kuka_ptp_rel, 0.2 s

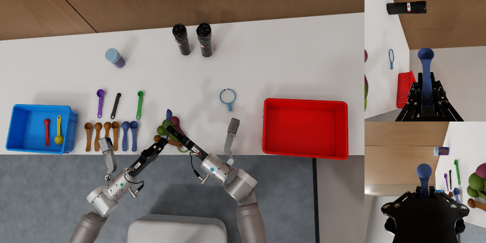R joints 21 19 -23 -67 106 38 15, 555 -57 134, 63 78 0, 0 0 -100, 15. L joints -10 7 23 -76 -96 24 -12, 518 -35 134, 70 -72 1, -2 0 100, 17. Camera 447 -216 861, 18 17 -97, 1 -99 -17

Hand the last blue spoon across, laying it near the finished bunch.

R: PTP_REL {A1 -0.03, A2 0.03, A3 0.07, A4 -0.12, A5 0.06, A6 -0.08, A7 -0.11}
R: GRIP(0.1)
L: PTP_REL {A1 0.10, A2 0.15, A3 -0.03, A4 -0.12, A5 -0.06, A6 0.16, A7 -0.16}
L: GRIP(0.0)
